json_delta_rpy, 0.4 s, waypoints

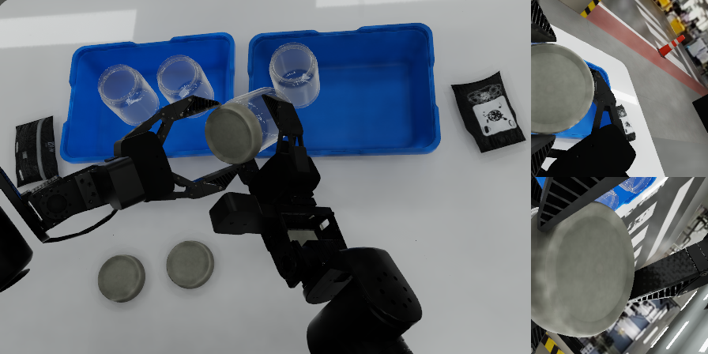R 459 -48 188, 89 42 -15, 41 -63 66, 84. L 405 -39 236, 49 -77 -41, -82 -25 -51, 82. Camera 148 -190 841, 30 17 -94, 3 -99 -16

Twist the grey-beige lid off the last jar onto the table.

{"right": {"position": {"x": 6.7, "y": -5.2, "z": -7.8}, "rotation": {"roll": 0.5, "pitch": 0.1, "yaw": 0.0}, "grip": 0.42}, "left": {"position": {"x": -5.5, "y": 2.4, "z": 7.1}, "rotation": {"roll": -0.1, "pitch": 0.1, "yaw": 0.1}, "grip": 0.43}}
